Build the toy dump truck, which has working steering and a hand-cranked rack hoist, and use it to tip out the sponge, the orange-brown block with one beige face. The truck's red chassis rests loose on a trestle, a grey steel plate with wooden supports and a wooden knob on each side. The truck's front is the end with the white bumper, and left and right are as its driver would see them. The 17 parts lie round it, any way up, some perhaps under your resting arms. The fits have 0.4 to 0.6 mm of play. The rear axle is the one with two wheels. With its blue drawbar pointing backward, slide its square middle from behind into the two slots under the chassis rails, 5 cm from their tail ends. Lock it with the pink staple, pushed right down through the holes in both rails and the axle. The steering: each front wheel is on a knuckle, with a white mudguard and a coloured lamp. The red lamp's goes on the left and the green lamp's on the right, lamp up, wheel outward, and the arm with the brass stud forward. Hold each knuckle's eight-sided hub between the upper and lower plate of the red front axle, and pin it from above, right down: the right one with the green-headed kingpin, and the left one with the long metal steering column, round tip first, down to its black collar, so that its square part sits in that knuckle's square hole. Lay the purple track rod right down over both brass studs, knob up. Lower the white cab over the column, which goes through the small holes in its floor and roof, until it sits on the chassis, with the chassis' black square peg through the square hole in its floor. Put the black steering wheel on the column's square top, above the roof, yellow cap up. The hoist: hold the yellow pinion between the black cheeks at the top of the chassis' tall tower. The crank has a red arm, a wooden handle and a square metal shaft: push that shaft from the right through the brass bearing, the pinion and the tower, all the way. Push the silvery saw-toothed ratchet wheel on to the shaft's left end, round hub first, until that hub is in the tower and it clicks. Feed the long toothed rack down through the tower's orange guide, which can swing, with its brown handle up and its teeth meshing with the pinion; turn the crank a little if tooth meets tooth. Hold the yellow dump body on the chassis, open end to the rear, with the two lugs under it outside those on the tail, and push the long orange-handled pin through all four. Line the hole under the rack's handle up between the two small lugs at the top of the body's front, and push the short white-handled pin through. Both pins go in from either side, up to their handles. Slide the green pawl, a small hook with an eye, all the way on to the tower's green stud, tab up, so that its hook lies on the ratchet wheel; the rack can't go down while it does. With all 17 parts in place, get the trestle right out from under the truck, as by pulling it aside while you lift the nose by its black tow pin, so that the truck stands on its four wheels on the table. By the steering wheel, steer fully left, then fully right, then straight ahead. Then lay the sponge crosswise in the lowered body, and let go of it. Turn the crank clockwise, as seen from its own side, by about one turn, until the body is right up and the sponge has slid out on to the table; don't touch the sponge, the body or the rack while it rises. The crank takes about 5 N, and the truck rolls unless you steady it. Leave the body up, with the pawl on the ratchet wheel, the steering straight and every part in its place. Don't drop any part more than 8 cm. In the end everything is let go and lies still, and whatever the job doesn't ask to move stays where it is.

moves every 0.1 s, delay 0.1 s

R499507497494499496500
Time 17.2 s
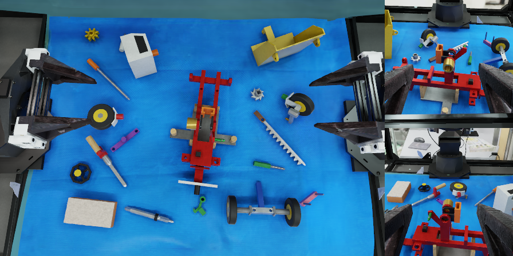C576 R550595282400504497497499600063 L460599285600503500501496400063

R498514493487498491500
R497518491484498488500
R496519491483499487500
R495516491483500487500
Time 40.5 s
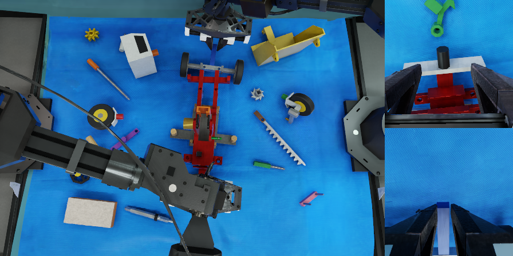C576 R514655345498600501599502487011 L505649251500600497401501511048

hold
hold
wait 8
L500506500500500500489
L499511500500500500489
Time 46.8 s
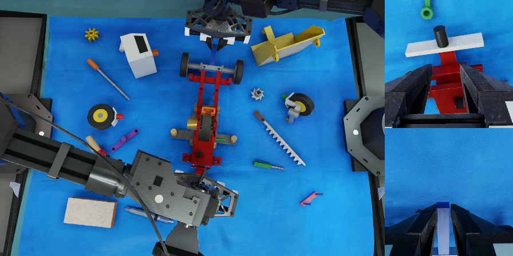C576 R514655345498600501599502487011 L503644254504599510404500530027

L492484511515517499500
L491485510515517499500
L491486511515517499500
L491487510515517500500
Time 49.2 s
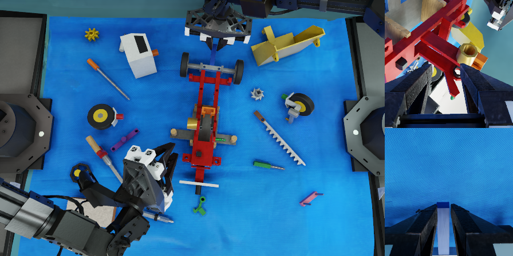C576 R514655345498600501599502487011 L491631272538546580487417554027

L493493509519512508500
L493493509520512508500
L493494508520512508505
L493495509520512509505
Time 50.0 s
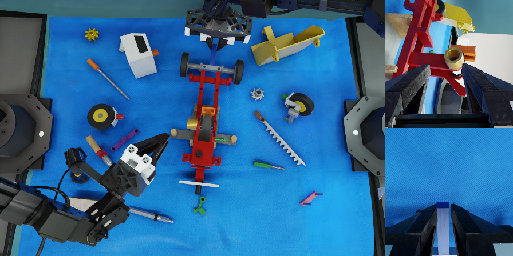C576 R514655345498600501599502487011 L487630277554520582516402513031

L492496509520510509505
L492495509520510509505
L492496510520510509500
L492496511521510510500
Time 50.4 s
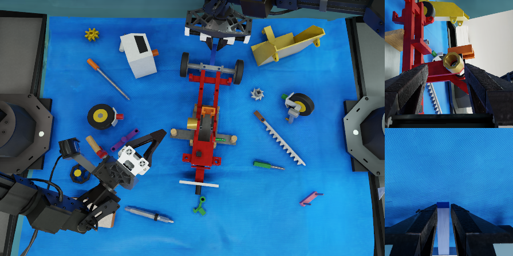C576 R514655345498600501599502487011 L485629279562509578527404490035

L492497512521510510500
L492496513521509510500
L492497513521508510505
L491497513521508509505
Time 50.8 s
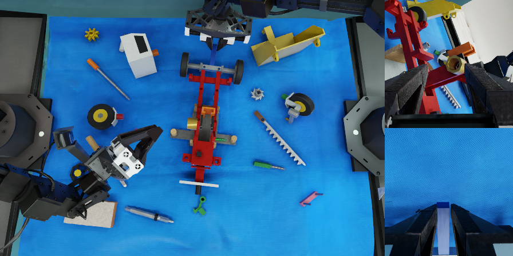C576 R514655345498600501599502487011 L483629281571500571535413465037

L491497514521508509500
L490498514521508510500
L490498514521508510505
L490498513521508510505
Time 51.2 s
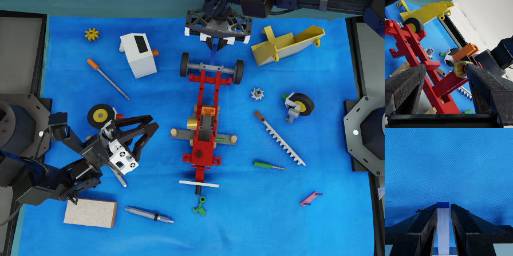C576 R514655345498600501599502487011 L481628285578493562539428442041

L489499515521507510505
L488499515521507510500
L488499516521506509505
L488499515521506509500
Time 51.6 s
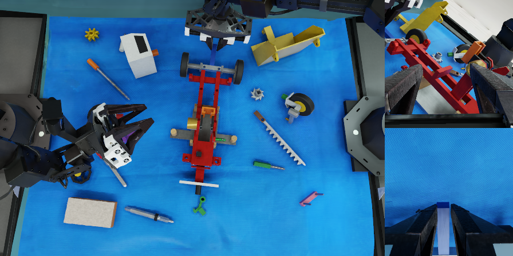C576 R514655345498600501599502487011 L478627289584489552540449424047

L487500515521506509507
L486501515521506510505
L486505516521505510509
L486507516521504511507
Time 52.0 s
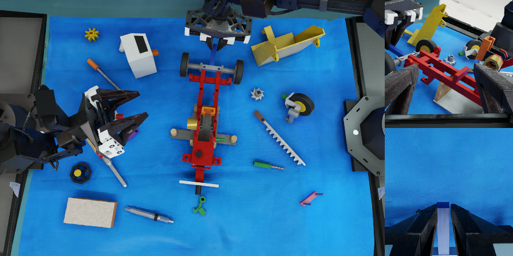C576 R514655345498600501599502487011 L475627294589486543538473412055

L489516511515503511506
L493521506508502510500
L495524502504501509500
L495522502503500508500
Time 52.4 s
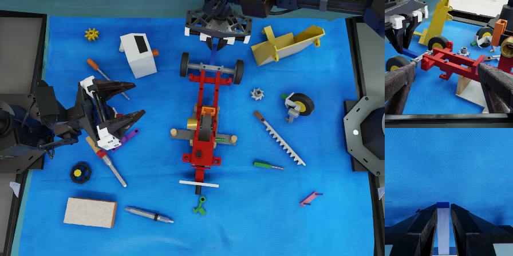C576 R514655345498600501599502487011 L473630297592489538537490408062

L494520503503500507500
L494517503503500507500
L494516503502499506500
L494516504502499506500
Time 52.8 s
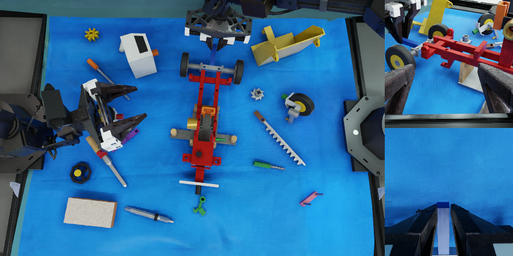C576 R514655345498600501599502487011 L473635297592493537537494407062

L494516503502500506500
L494514502502500505500
L494510503502499504500
L495507503501499503500
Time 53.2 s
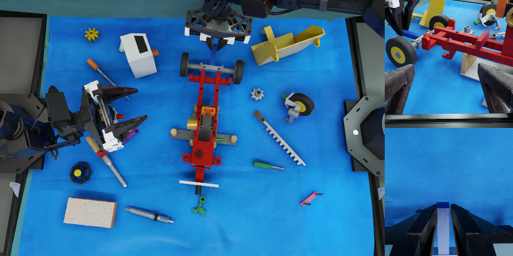C576 R514655345498600501599502487011 L473638297593496537537496407062

L495506502501500503500
L495506502501500503500
L495505502
L495505502
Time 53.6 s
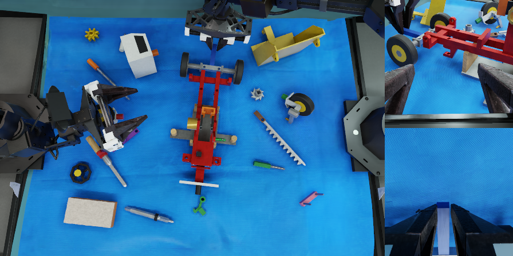C576 R514655345498600501599502487011 L472638297593497538538497407062

L497504502
L498502501
hold
hold
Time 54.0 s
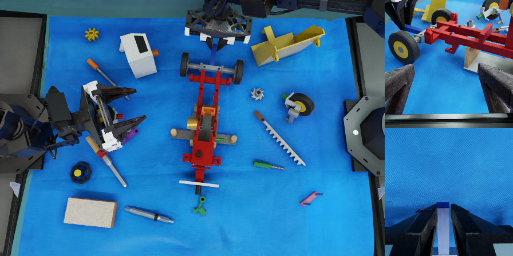C576 R514655345498600501599502487011 L471639297593498538538498407062

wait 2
R499500492
R498500484500499499490
R498500485
R497500483
R499500484499498500490
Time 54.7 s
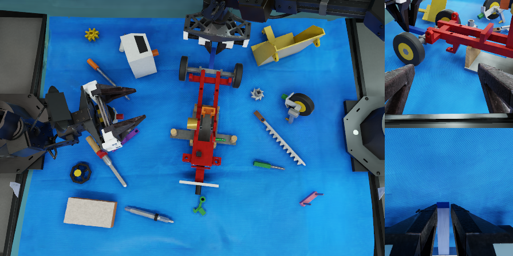C576 R513655342498600501599502488011 L471639298592498538538498408062

R500500485
R499500489
R499500489
R500501489
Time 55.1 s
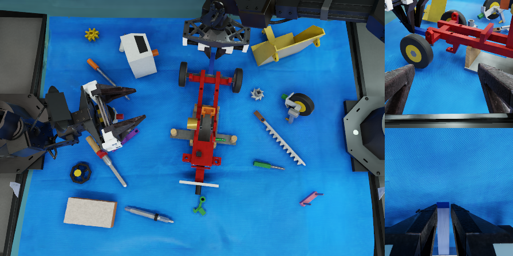C576 R513655339498600500599502489011 L471639298592498538538498408062

R500501489
R499501488500499499490
R499501488
R500500490
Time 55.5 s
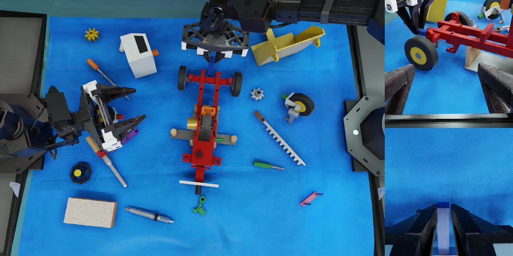C576 R512655336498600500599502489011 L471639298592498538538498408062

R501500493
R502500496
R502500497
R502501498
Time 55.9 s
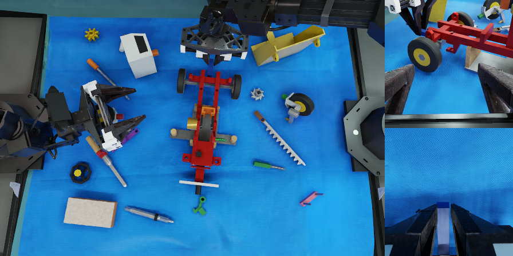C576 R512655335499600500599501490011 L471639298592498538538498408062

R501500498
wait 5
R500500498
R499500495499500500490
R499501494
R499500495
